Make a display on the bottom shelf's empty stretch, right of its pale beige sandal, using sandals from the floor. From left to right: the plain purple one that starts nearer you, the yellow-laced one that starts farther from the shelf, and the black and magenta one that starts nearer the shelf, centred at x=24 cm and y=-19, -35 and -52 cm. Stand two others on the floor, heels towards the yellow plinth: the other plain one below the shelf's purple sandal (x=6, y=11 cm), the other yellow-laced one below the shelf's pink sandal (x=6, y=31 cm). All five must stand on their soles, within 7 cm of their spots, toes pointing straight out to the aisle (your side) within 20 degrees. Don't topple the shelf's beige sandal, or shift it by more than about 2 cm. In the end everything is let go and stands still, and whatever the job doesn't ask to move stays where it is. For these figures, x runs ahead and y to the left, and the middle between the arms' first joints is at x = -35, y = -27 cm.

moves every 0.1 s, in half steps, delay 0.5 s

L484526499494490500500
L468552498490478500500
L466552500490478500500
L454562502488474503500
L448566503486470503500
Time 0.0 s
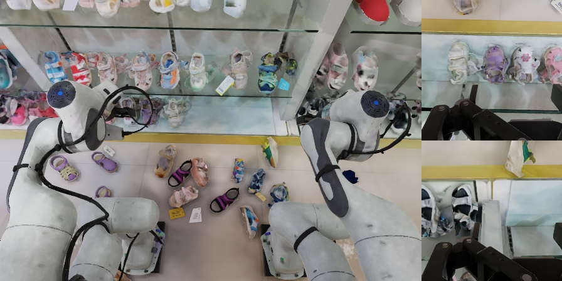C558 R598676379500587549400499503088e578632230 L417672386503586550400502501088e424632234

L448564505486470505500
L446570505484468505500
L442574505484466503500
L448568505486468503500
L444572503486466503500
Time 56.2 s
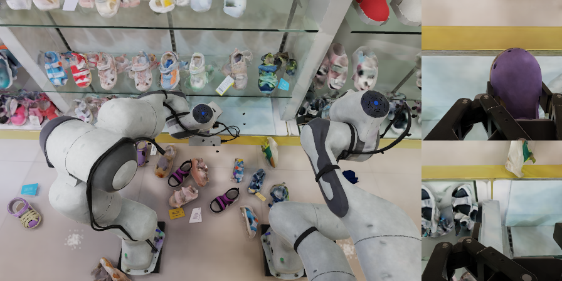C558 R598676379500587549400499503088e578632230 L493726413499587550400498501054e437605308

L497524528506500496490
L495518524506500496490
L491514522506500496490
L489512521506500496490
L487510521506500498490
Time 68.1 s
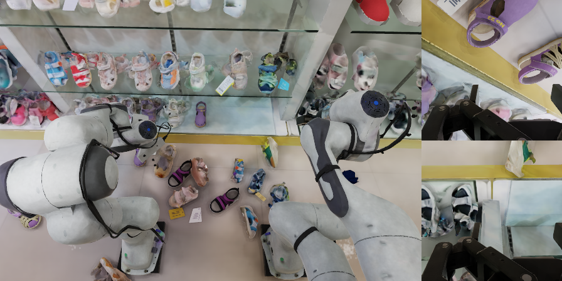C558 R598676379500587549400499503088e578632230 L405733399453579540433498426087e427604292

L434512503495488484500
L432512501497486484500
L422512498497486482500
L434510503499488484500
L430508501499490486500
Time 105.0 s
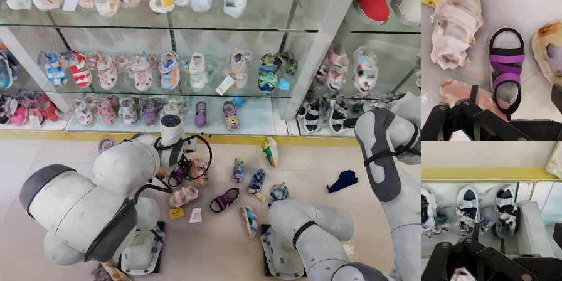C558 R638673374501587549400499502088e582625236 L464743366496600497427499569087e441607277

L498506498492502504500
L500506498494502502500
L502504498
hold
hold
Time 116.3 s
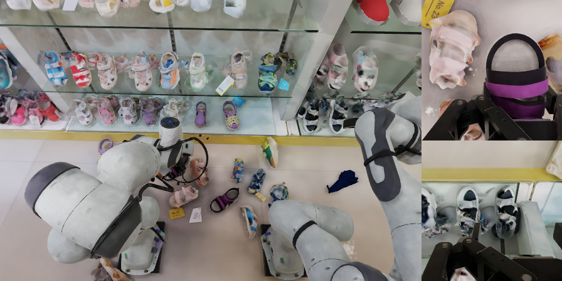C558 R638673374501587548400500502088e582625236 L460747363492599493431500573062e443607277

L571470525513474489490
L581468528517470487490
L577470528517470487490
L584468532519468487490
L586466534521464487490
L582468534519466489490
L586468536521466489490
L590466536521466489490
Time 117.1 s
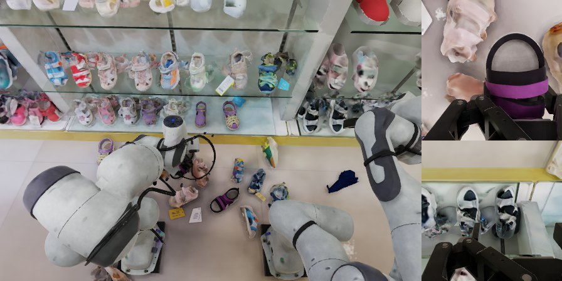C558 R638673374501587548400500502088e582625236 L468743365498600497423501564062e442607275

L590466536521468487490
L592466538521468489490
L592464542521468489490
L594464545521468489490
L570472541516476493490
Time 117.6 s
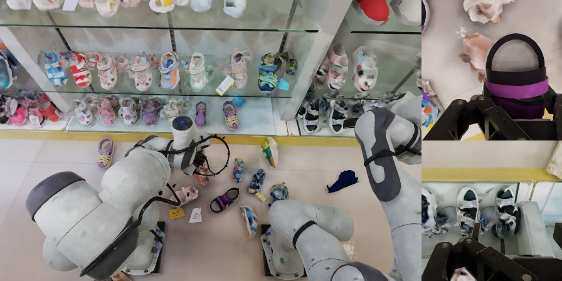C558 R638673374501587548400500502088e582625236 L482737369504600508413499549062e443609271

L570474545516478493490
L572472549516476495490
L585468554520474495490
L574472546516480495490
L578472548516482495490
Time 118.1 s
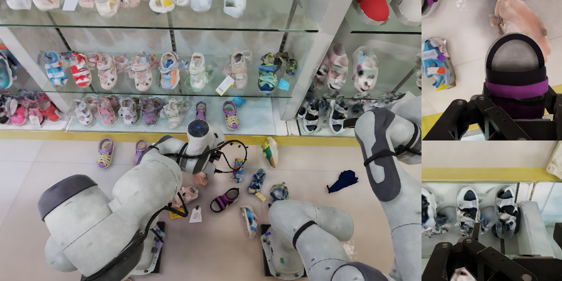C558 R638673374501587548400500502088e582625236 L500731373507597523405499531062e447610269

L581472552514484495490
L591470558516482497490
L579472552514486495490
L583474556512488495490
L585474558512488497490
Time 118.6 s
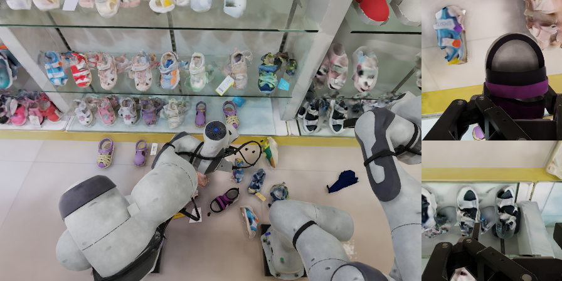C558 R638673374501587548400500502088e582625236 L511728377506595531402499520062e454612269

L595472561512488497490
L581474554510490498490
L583472556510490498490
L585472560510492498490
L595470565510492498490
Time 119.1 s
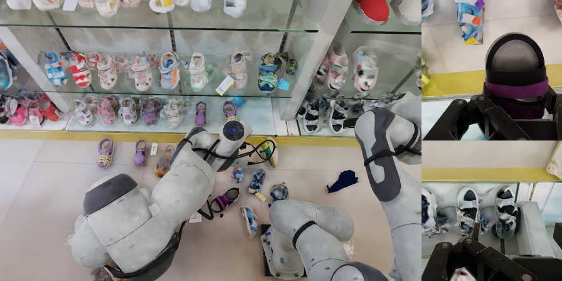C558 R638673374501587548400500502088e582625236 L523726383504593538401499512062e463615271

L583470560508492496490
L585470566510492496490
L592470570510494496490
L602470573512494493490
L589470566510494494490
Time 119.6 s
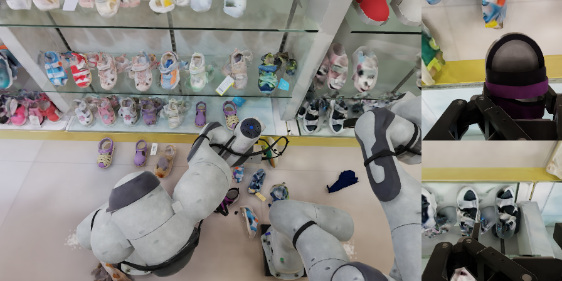C558 R638673374501587548400500502088e582625236 L537725390502591542400499508062e473620275

L590466572512494493490
L594462576514494491490
L604458581513496489490
L592458572511496489490
L586464580515496489490
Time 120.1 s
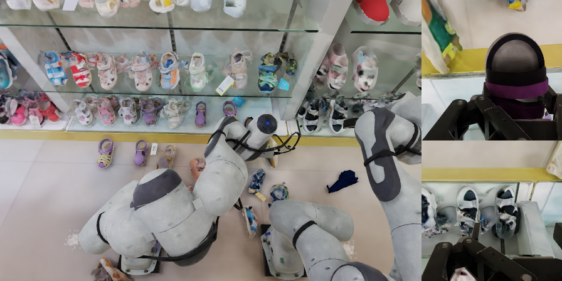C558 R638673374501587548400500502088e582625236 L548725396501590544400497507062e482626279

L582466590519496489490
L583466596521496487490
L572464583517496487490
L562474575517498485490
L551480568515498485490
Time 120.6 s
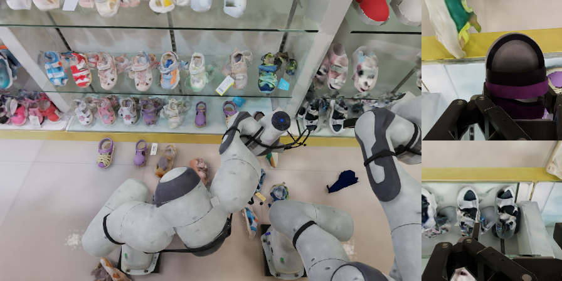C558 R638673374501587548400500502088e582625236 L560725406499587549400495507062e492635284

L545482562515498483490
L543480558515498483490
L543474554515500481490
L542468548513500481490
L542464544511500481490
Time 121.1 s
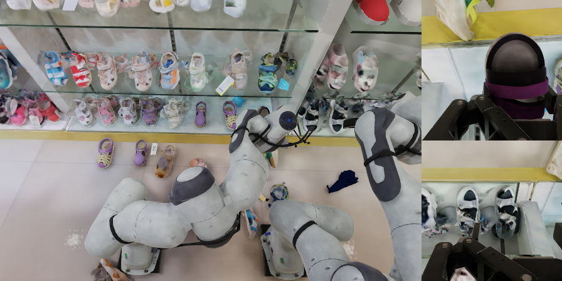C558 R638673374501587548400500502088e582625236 L566729416497583555400493505062e499645289

L542460542511500481490
L542458542511500481490
L542458542511500481490
L542456540509498482490
L542454536509498482490
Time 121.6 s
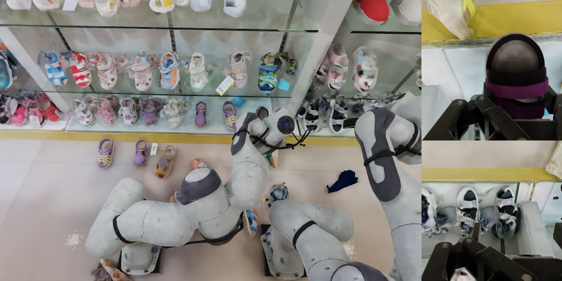C558 R638673374501587548400500502088e582625236 L567735421497581559400492505062e502651291

L544450532509500482490
L544448530507500482490
L543446528507500482490
L541444528507500482490
L533452524505500484490
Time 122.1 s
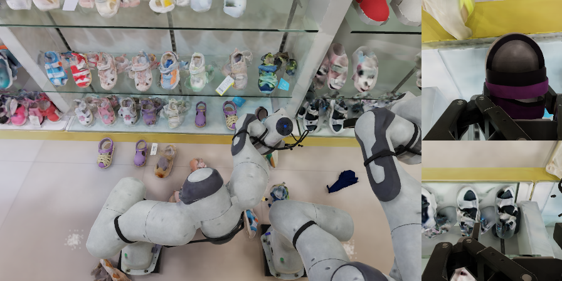C558 R638673374501587548400500502088e582625236 L567737423497580560400492505062e503653293

L519464517504500490490
L508480506
L500490496
L498496492
L496500492
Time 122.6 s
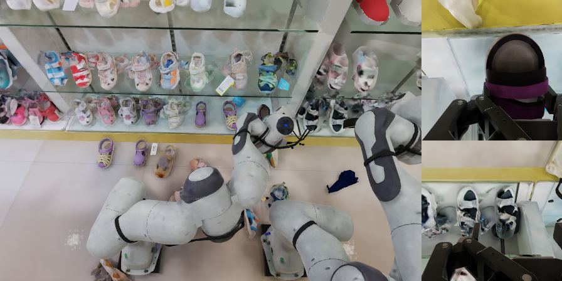C558 R638673374501587548400500502088e582625236 L570734426500578563400496505062e503653294

L496502492
L496504492
L496504492
L494504492
L494504492
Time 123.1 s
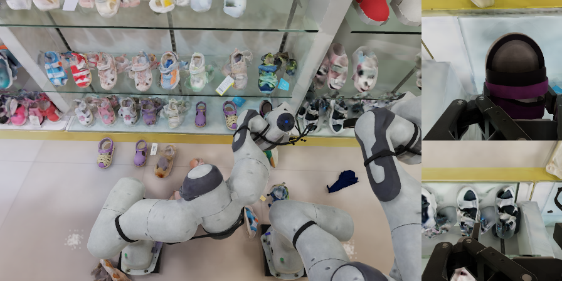C558 R638673374501587548400500502088e582625236 L573730428503577564400500505062e503653295

L496502494
L498500496
hold
hold
hold
L501520524506500500490
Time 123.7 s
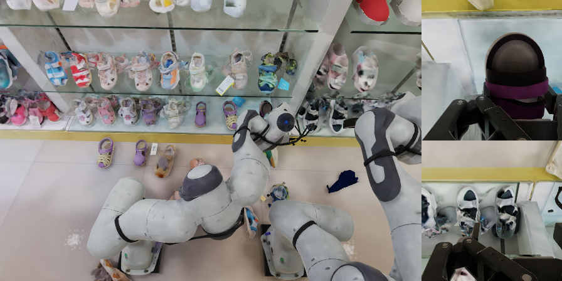C558 R638673374501587548400500502088e582625236 L572731427503577563400500505062e503653295

L502542546514500499490
L505554556518500499490
L507568568526500501490
L509574568528498501490
L517570563530498499490
L521562555526498499490
L518564543520498499490
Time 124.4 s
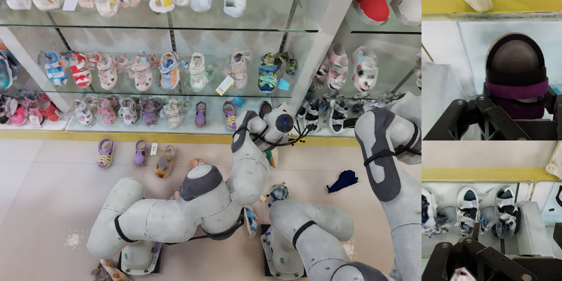C558 R638673374501587548400500502088e582625236 L572732428504577564400501505062e503654295

L518564533516498501490
L515560527512498501490
L515560521510498502490
L513560517508500502490
L513564515506500502490
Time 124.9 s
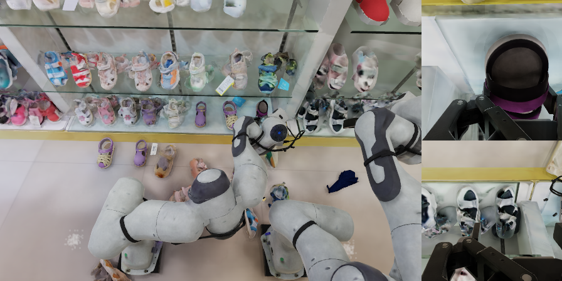C558 R638673374501587549400500502088e582625236 L571739436504567574400501505062e507664297

L513568515
L513570513504500502490
L511570513
L511568511
L511568511
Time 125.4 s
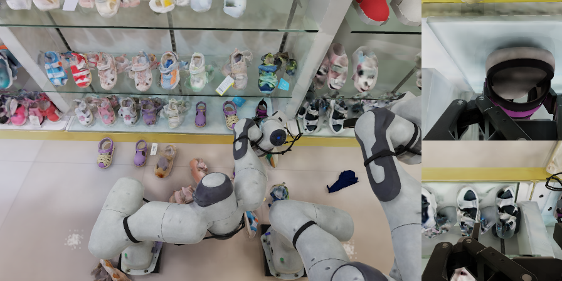C558 R638673374501587549400500502088e582625236 L572742439504563578400501505062e509671297

L511568511
L510568510
L510568510
L510568510
L510568510
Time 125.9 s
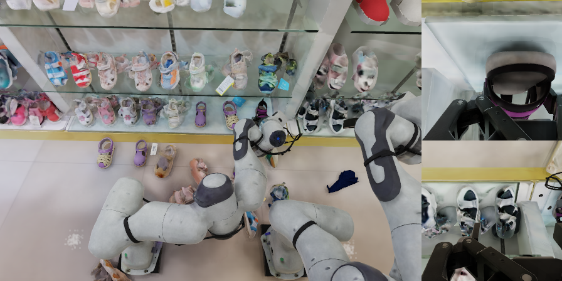C558 R638673374501587549400500502088e582625236 L572742440504562579400501505062e509672298

L504534506
L500498500500500502490
L500498500500500502526
L500500500500500502526
L498500500500500502526
L498502502500500502520
L496504502500500504508
L496506502
L496506502
L496506502
L496506502
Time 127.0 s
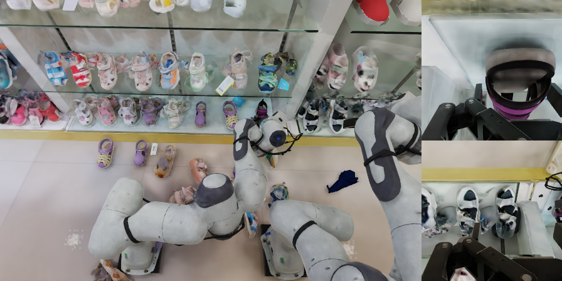C558 R638673374501587549400500502088e582625236 L573741440505561579400501505084e509672297

L498504502
hold
hold
L501472474
L499442446
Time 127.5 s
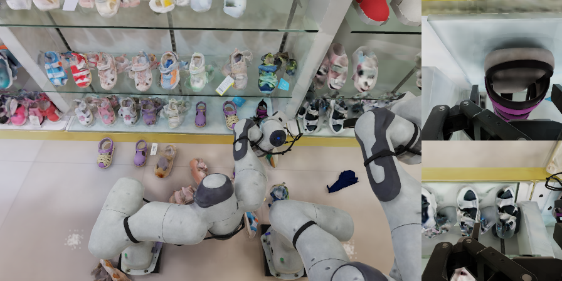C558 R638673374501587549400500502088e582625236 L573742440504562578400501505087e509672297

L496410414
L489394388
L480392371494498498500
L471398363490498498500
L467438401488498499500
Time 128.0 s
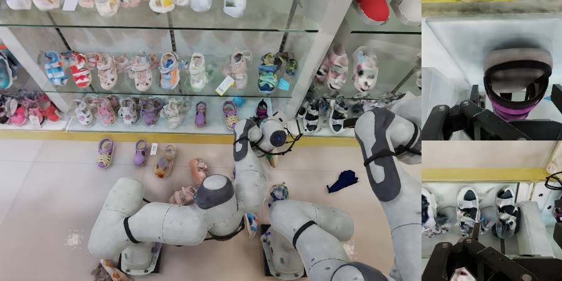C558 R638673374501587549400500502088e582625236 L573740439504561579400499505087e509672295

L467478442488498501500
L469510479490498500500
L472522503492498502500
L478522509494500502500
L486520507
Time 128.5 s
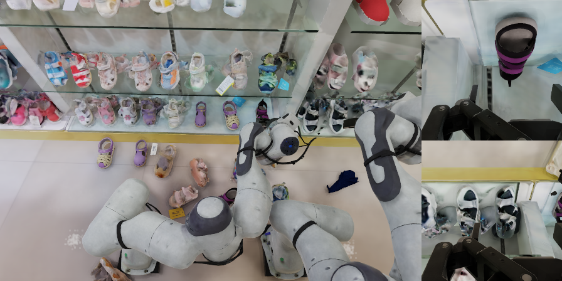C558 R638673374501587549400500502088e582625236 L575719420505558581400500506087e505664278

L492516504
L500510500
L504502500
L504496498
L502496498
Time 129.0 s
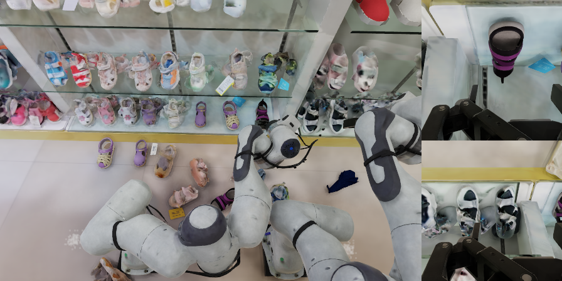C558 R638673374501587549400500502088e582625236 L572716415503560580400500504087e502660271

hold
hold
hold
hold
hold
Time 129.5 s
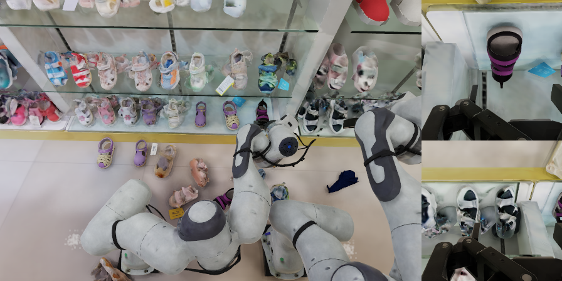C558 R638673374501587549400500502088e582625236 L571718415504562578400500505087e502658273

hold
hold
hold
hold
hold
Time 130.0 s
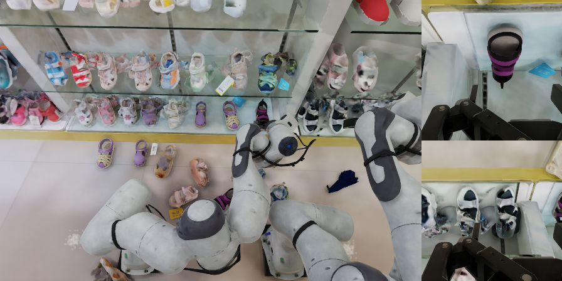C558 R638673374501587549400500502088e582625236 L571718415504562578400500505087e501657273

hold
hold
hold
hold
hold
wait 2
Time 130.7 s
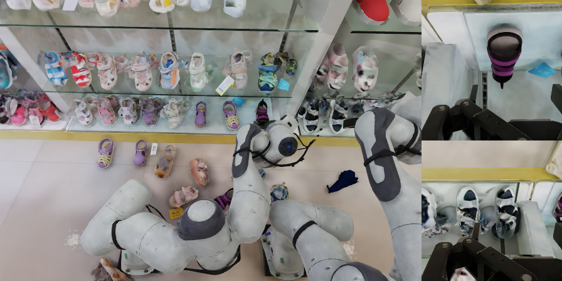C558 R638673374501587549400500502088e582625236 L571718415504562578400500505087e501657273

done
